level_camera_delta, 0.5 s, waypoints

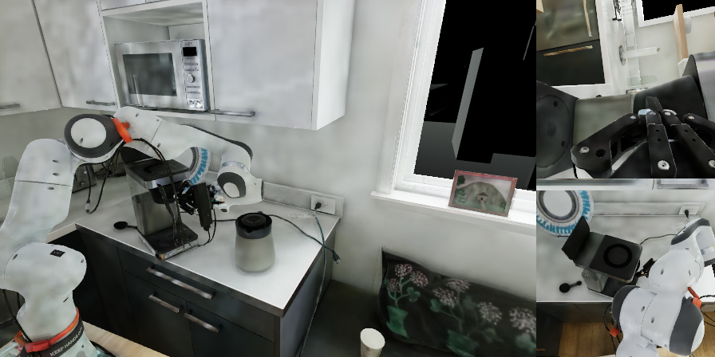R -356 445 925, -97 17 17, -13 -97 22, 0. Camera 693, -1 37 93, 100 1 0

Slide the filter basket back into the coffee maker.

R495492515502502499499
